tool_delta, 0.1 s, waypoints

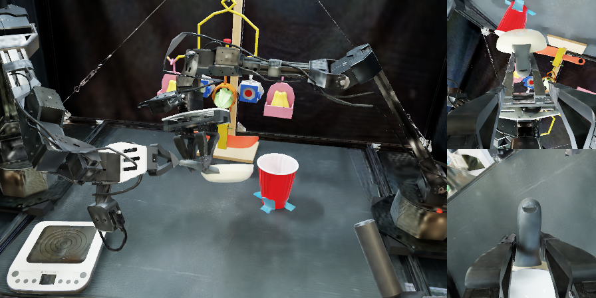R -35 434 726, 6 81 -58, -79 40 47, 24. L -97 393 668, 64 44 63, -76 41 50, 48. Camera 618, 2 47 88, 100 -4 0

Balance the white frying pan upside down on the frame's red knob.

R504503502499504503476 L500500500500500500499
